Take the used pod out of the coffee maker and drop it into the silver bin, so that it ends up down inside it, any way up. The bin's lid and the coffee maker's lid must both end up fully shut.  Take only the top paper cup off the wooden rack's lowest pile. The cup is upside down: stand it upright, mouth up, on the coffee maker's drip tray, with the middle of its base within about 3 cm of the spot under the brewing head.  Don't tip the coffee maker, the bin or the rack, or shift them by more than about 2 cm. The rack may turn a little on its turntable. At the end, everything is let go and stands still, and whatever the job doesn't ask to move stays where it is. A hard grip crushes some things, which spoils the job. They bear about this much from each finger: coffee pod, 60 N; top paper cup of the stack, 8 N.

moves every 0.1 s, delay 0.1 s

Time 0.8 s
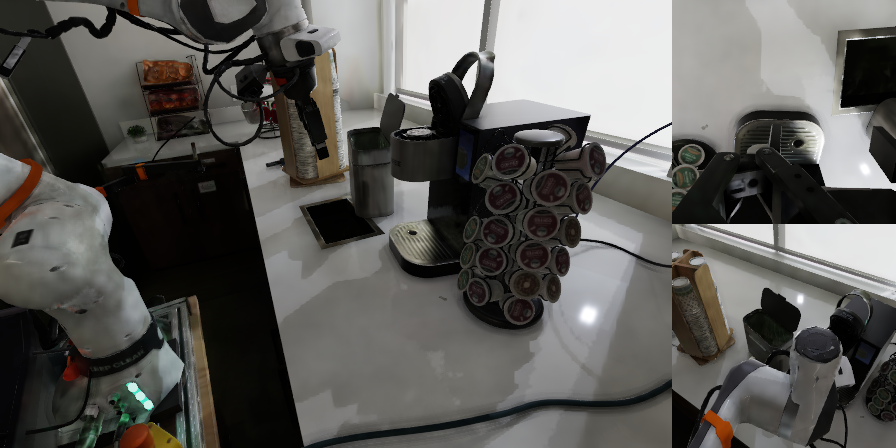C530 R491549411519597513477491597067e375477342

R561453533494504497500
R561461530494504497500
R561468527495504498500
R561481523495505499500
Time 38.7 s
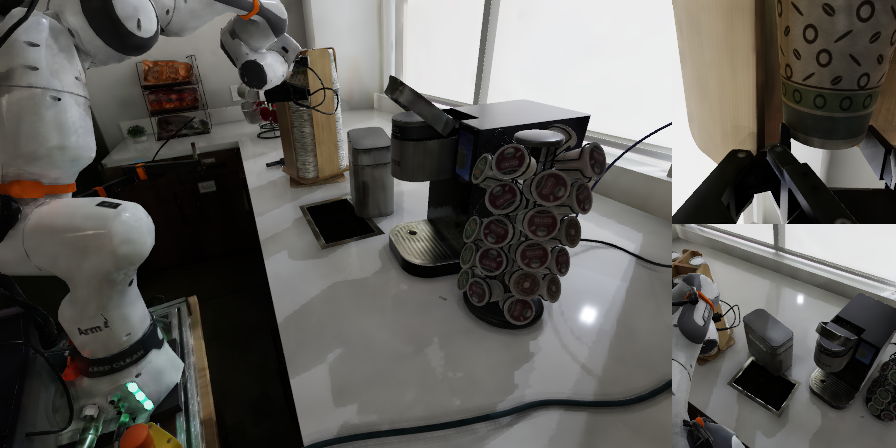C530 R466514556521497598402500521055e407489398

R500522499e494502504
R500522499e494502504
R500522499
R500522499497500501500
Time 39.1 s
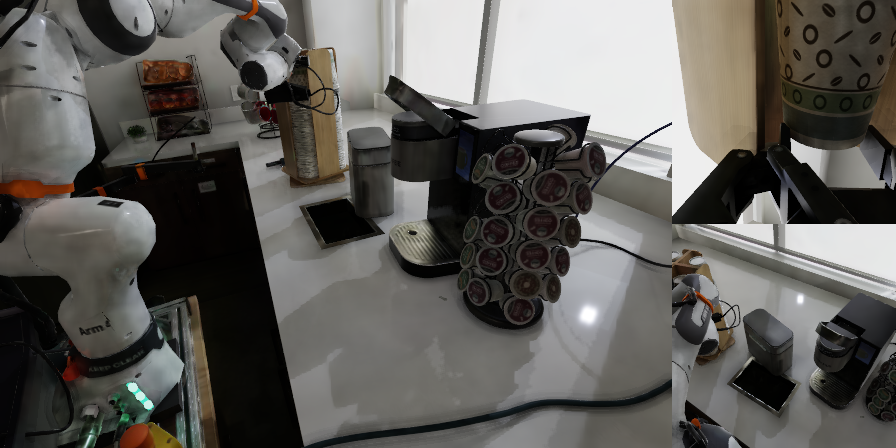C530 R466514556520497598402500520055e406489398

R500522499497500501500
R500522499497500501500
R500522499497500501500
R500515498497500501500
R500508498497500501500
R499501497497500501500
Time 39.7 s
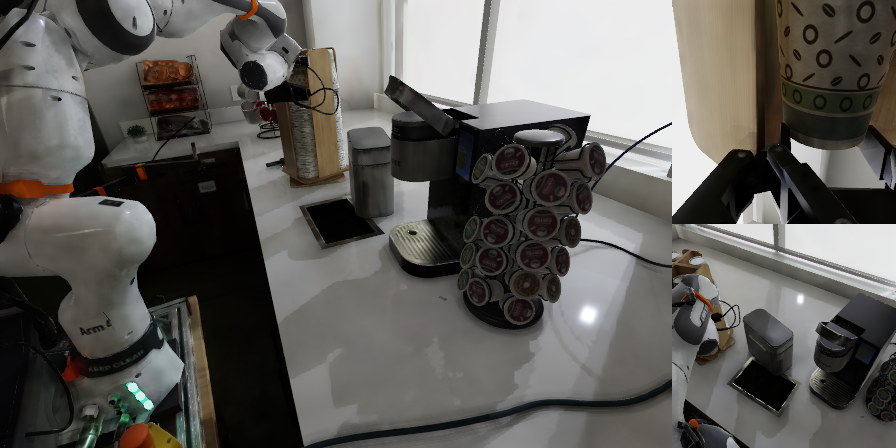C530 R466514556520497598402500520055e405489398

R499494497
R499482494
R498471492
R499456491
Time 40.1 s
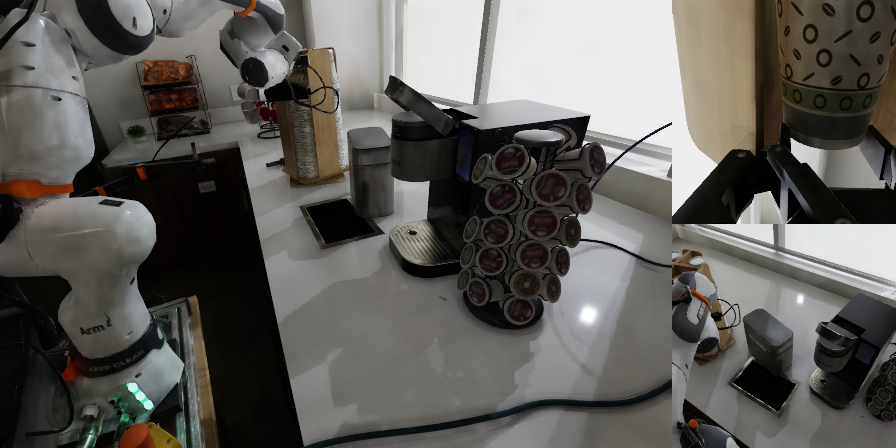C530 R466513556519499598402501519055e405489398

R499445490
R499437490
R500434492
R503433493
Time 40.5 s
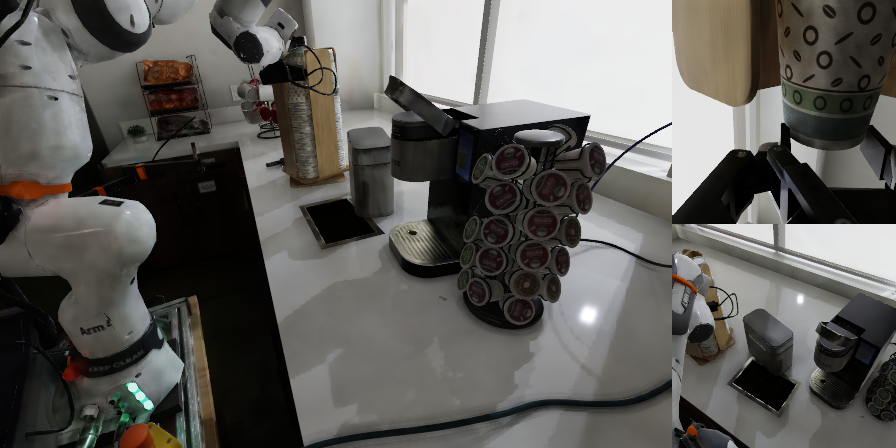C530 R464499555519499598402501519055e405488396

R505434494500503502500
R506435495501503502500
R507435495501503502500
R507453496501503502500
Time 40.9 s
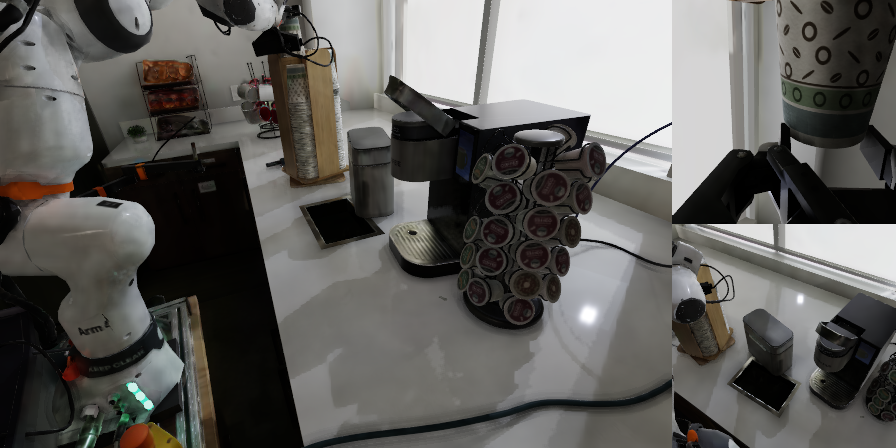C530 R464480554518500598402501518055e405487396

R507472496501503502500
R508488497501503502500
R509496497
R509496497
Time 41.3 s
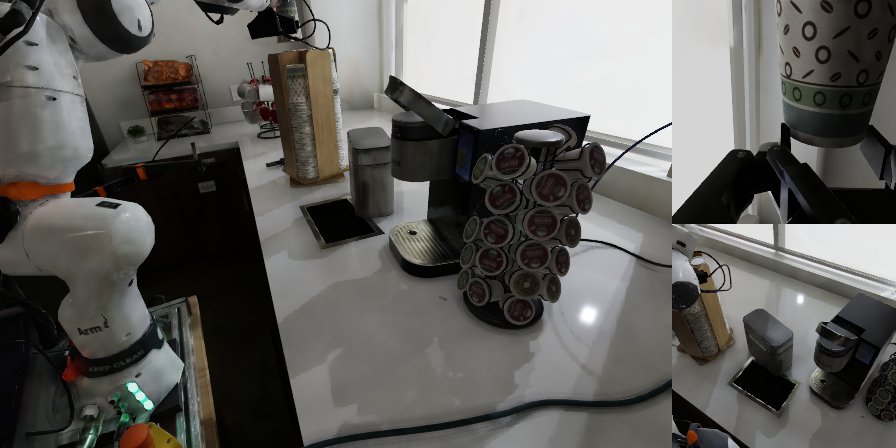C530 R463472554519500598402500519055e405487396

R508496497
R506495498
R504495499
R501497500
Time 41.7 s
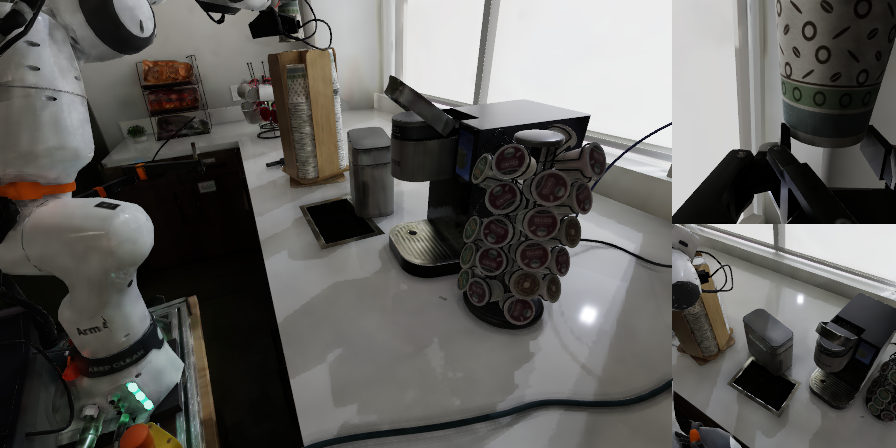C530 R465471553521500598402499521055e405487396

hold
hold
hold
hold
